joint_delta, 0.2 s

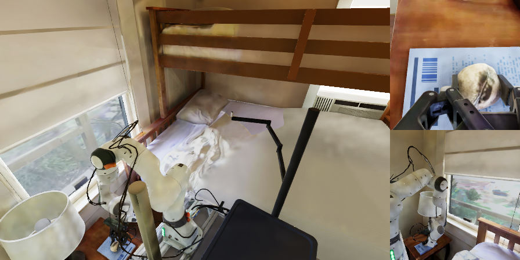R joints 10 57 8 -127 101 147 -6, 313 223 76, -11 62 -78, 99 15 -2, 52. Camera -412 395 1276, 49 -69 -53, -82 -58 0

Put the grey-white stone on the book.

R502505497505519508477460
